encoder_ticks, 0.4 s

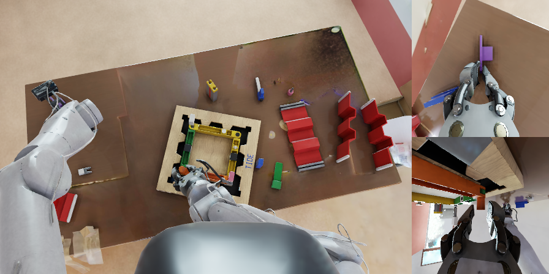R joints -57 -75 21 -106 111 -36 -64, 349 93 81, 50 38 -78, -59 81 1, 29. L joints 4 -67 66 -41 -88 34 6, 554 529 16, 35 60 -72, 72 -67 -20, 5. Camera 190 16 1005, 28 1 -96, 4 -100 0
1401,1197,2290,847,3306,1635,1325,29,2095,1287,2795,1582,1048,2438,2113,5

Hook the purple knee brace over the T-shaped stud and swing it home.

1410,1221,2283,776,3282,1611,1265,30,2020,1320,2801,1482,1050,2453,2140,0
